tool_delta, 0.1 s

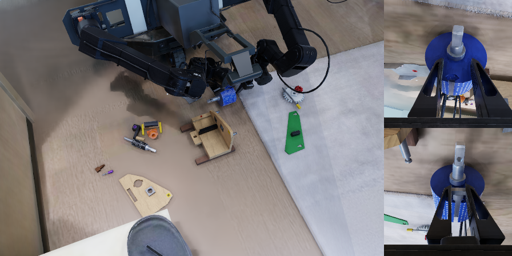R 100 1042 803, 19 98 4, -40 4 91, 17. L 196 1059 840, -35 93 -5, 39 10 -92, 30. Camera 1129, 0 86 52, 100 0 0

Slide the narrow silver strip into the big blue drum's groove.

R489500502500500500486 L500500500500500500501
